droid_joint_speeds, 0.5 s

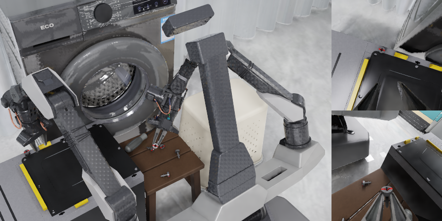R joints 43 131 -80 7 19 -103, 275 38 385, -18 57 -80, 63 69 35, 4. L joints 13 119 -101 47 -9 -6, 419 408 465, 5 -5 -100, 31 -95 6, 27. Camera -581 575 1467, 61 -42 -67, -56 -83 0

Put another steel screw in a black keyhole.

[0.11, -0.21, 0.82, -1.36, 0.04, 1.13, 1.00, -0.20, -0.33, 0.52, 0.16, -0.24, -0.21, 0.69]
